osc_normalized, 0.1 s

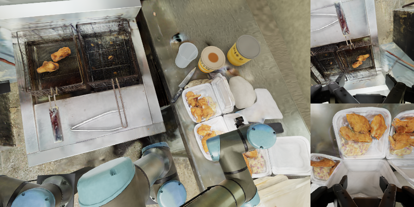R 235 -581 199, 12 -40 -91, 97 26 1, 72. L 371 313 408, 46 3 -89, 0 100 3, 87. Camera 174 -62 965, 24 -17 -96, -4 -99 16

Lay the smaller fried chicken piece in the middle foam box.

[0.034, 0.186, 0.035, -0.002, 0.006, 0.001, -0.51, 0.000, 0.000, 0.000, 0.000, 0.000, 0.000, -0.99]
